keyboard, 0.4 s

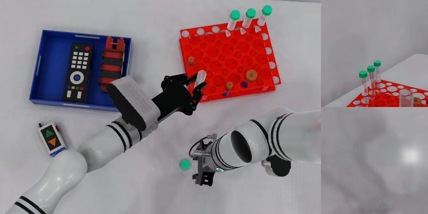R 80 874 111, -19 98 -2, -5 -3 -100, 34. L 76 798 275, 72 35 60, 64 2 -77, 16. Camera 932, 0 96 27, 100 0 0

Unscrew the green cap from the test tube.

L> d1 f27 l1 x16
